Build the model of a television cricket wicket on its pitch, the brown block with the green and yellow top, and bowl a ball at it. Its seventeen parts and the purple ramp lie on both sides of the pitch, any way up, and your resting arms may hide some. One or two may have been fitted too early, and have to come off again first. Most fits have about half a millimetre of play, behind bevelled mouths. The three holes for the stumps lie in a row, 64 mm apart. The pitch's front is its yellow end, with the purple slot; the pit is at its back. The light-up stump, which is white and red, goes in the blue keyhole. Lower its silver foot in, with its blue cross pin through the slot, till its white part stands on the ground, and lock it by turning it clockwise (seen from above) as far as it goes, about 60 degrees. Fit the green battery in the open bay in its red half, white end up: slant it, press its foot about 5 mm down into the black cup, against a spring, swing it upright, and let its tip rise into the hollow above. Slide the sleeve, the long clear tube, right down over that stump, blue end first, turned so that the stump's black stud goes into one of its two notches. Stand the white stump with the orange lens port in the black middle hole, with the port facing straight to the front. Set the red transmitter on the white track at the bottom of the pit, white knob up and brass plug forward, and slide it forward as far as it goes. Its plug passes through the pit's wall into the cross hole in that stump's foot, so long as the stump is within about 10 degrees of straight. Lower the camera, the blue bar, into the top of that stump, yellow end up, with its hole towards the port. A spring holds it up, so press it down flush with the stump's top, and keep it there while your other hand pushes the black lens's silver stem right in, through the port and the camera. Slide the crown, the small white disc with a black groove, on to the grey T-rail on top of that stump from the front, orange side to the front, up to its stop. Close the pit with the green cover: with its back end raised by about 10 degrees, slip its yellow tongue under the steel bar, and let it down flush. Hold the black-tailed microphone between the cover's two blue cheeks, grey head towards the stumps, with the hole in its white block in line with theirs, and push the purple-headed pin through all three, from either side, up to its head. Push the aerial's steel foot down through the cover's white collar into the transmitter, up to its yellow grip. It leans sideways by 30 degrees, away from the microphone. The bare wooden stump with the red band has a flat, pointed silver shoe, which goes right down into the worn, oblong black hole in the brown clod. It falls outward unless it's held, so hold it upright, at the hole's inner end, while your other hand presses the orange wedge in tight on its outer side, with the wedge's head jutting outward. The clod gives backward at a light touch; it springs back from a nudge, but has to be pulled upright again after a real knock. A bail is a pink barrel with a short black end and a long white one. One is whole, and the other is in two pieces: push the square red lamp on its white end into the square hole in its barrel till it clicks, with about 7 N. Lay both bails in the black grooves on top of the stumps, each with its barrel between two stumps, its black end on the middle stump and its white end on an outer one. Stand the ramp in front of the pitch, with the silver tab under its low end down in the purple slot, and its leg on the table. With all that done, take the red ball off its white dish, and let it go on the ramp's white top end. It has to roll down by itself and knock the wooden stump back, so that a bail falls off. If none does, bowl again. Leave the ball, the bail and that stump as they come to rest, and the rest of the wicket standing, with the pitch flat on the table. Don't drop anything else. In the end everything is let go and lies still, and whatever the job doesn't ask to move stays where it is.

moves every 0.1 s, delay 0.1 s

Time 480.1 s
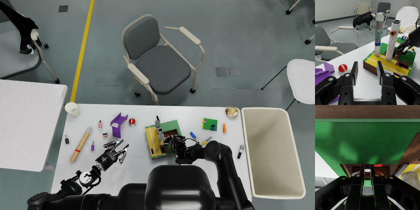C566 R518830347488582557403502476014e561729299 L453792327563526573424499565037e384734245

R494500498
R494500498
R494501499
R494501499
